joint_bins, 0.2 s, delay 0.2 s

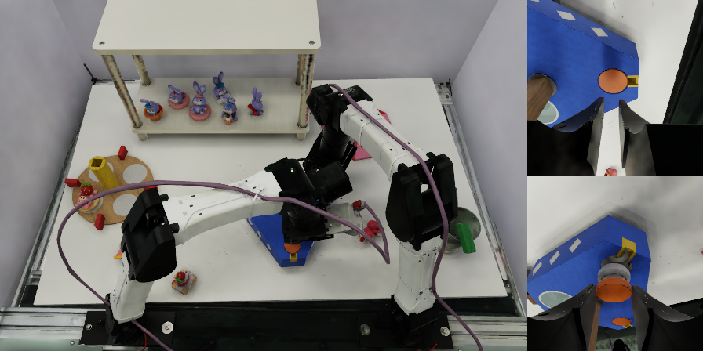R joints 25 115 102 -75 0 53, 324 -129 113, 3 1 -100, -49 -87 -3, 35. L joints -65 115 106 -67 4 23, 174 -67 120, 3 -24 -97, -100 -2 -2, 16. Camera -178 -6 942, 53 1 -85, 1 -100 -1

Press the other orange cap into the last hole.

128 128 128 128 128 128 73 128 128 129 127 128 128 50
